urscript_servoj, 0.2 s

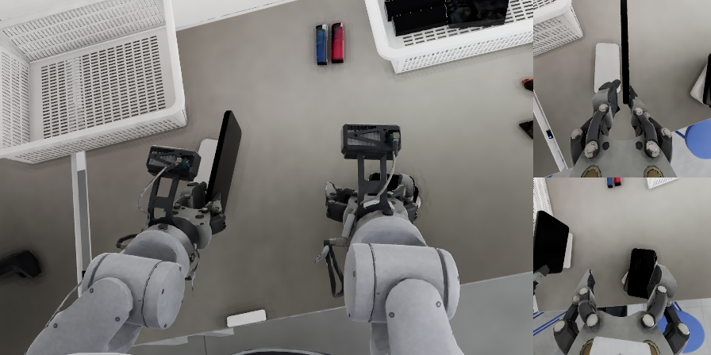R joints -99 -79 83 -133 -78 15 72, 368 -185 155, 63 15 -76, 3 -98 -17, 97. L joints 87 -79 -47 -117 95 36 -66, 360 53 116, 65 -9 -76, -12 -99 1, 11. Camera 153 -196 890, 29 19 -94, 6 -98 -19
servoj([-1.7344, -1.3710, 1.4499, -2.3259, -1.3538, 0.2700, 1.2600]) # right
rq_move(49) # right
servoj([1.5173, -1.3872, -0.8289, -2.0473, 1.6568, 0.6213, -1.1591]) # left
rq_move(233) # left

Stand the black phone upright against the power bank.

servoj([-1.7286, -1.3341, 1.4304, -2.2681, -1.4701, 0.3111, 1.3774]) # right
rq_move(59) # right
servoj([1.5322, -1.3824, -0.8353, -2.0071, 1.6351, 0.6150, -1.1113]) # left
rq_move(255) # left
